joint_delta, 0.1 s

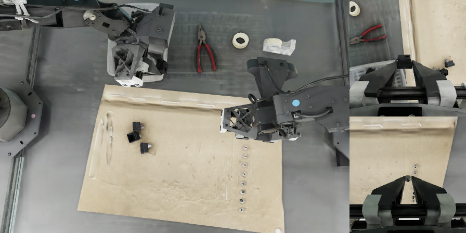R joints 6 -4 31 -3 58 102, -32 -148 112, 3 9 -100, -7 -99 -9, 8. L joints 21 0 22 -22 45 41, 96 56 165, -11 -48 -87, -99 15 4, 25. Camera -168 -18 788, 24 5 -97, 4 -100 -4

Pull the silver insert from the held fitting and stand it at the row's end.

R494572554521423483492 L573585407622626438475
